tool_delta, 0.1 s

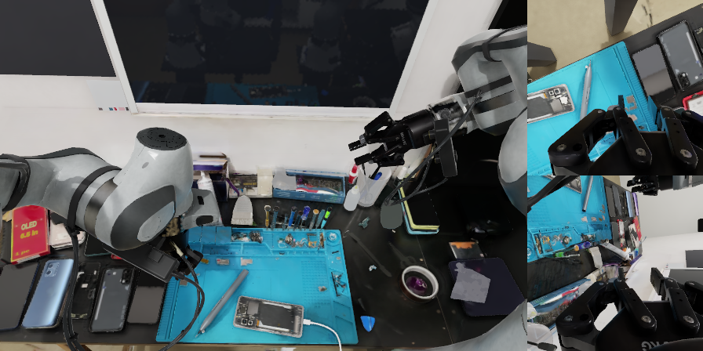R 222 541 550, -89 46 -8, -46 -87 17, 40. L -179 668 327, -13 99 -11, -90 -7 43, 36. Camera 827, 2 75 66, 100 -2 0

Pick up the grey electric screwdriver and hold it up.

R524525506514511463499 L486450542502514509501
